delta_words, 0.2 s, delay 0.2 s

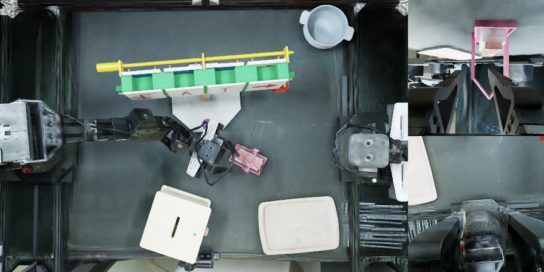R 289 553 -6, -24 97 0, 1 0 100, 37. L 65 786 -38, 81 44 -39, 43 2 91, 34. Camera 862, -1 100 4, 100 1 0

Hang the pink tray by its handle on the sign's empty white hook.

R left 4 near 1 tipaway 0 open 1 L right 2 up 1 near 3 cw 1 tipright 1 close 1
